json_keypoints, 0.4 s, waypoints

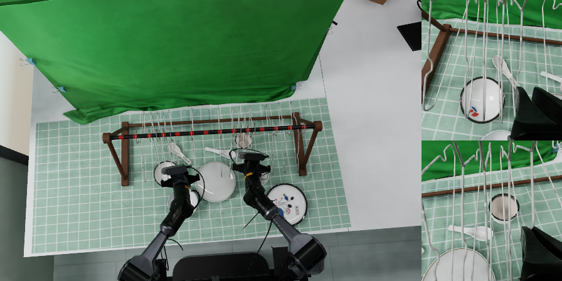R 425 -133 173, 72 -7 -69, -12 -99 -2, 2. L 390 149 188, 69 8 -72, 12 -99 1, 14. Camera 165 41 1524, 24 -2 -97, -7 -100 0
{"right": {"points": [338.9, -123.8, 256.3, 426.6, -121.7, 173.6, 423.9, -143.8, 173.2]}, "left": {"points": [307.3, 139.0, 274.0, 392.5, 131.9, 188.1, 388.5, 165.4, 187.9]}}

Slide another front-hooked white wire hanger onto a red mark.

{"right": {"points": [337.5, -124.7, 261.1, 425.1, -124.7, 178.5, 422.6, -144.6, 178.3]}, "left": {"points": [306.7, 141.5, 275.8, 392.4, 134.2, 190.2, 388.0, 168.5, 190.0]}}
